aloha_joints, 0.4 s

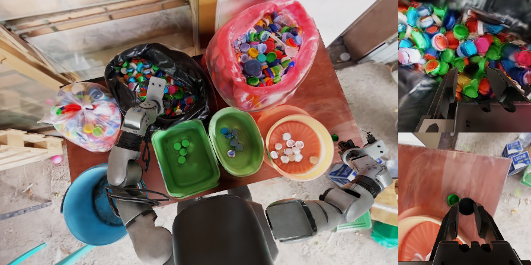R joints 5 -57 -47 52 72 51 0, 78 -536 36, 33 -44 -84, -94 -25 -24, 24. L joints -84 36 -55 36 -72 58 6, 417 83 88, 51 -23 -83, -47 -88 -4, 49. Camera 160 7 724, 16 -4 -99, -25 -97 0
[-1.468, 0.634, -0.959, 0.633, -1.262, 1.014, 0.100, 0.60, 0.087, -1.000, -0.818, 0.905, 1.252, 0.895, 0.005, 0.29]

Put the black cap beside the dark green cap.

[-1.409, 0.623, -0.979, 0.647, -1.227, 0.944, 0.078, 0.61, 0.088, -0.911, -0.857, 0.852, 1.256, 0.800, -0.094, 0.15]
